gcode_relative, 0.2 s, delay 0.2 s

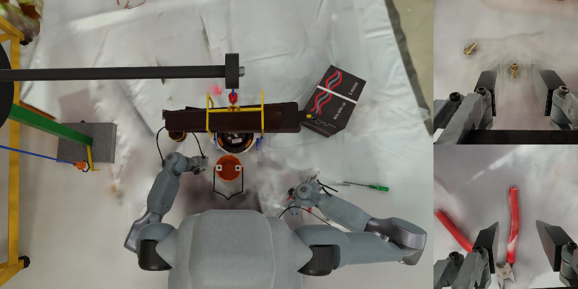R 153 -289 86, 0 0 -100, 66 75 0, 40. L 310 163 16, 6 -33 -94, -98 -18 0, 31. Camera 127 -7 1591, 19 7 -98, 1 -100 -6

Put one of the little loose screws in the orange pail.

T1 G91 G1 X0.0 Y0.0 Z0.0 A0.0 B0.0 C0.0 S40.0
T2 G91 G1 X0.5 Y0.6 Z0.1 A0.0 B0.0 C0.0 S0.0
